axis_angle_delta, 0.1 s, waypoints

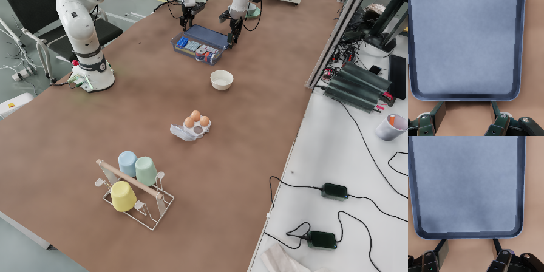R 130 151 10, -1 0 -100, -7 -100 0, 65. L 468 133 12, 0 -1 -100, 5 100 -1, 65. Camera 884 -1138 848, -24 54 -81, 89 46 4

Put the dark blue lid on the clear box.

right position: 3.0 0.0 0.8; rotation: -0.03 -0.80 0.60 0.9; gripper: 6.5
left position: -3.1 0.4 -0.2; rotation: 0.78 0.39 0.48 0.8; gripper: 6.5
